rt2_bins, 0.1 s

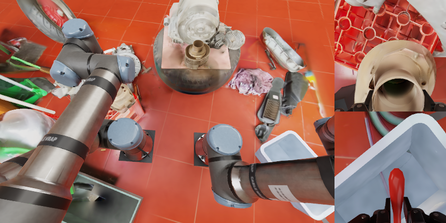R -83 -701 -39, -2 -13 -99, -99 12 0, 21. L 234 300 143, -1 0 -100, 96 -27 -1, 66. Camera -144 -6 737, 41 6 -91, 7 -100 -4

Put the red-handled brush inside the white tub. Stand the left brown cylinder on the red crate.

0 127 128 110 127 128 127 255 128 128 125 128 128 128 180
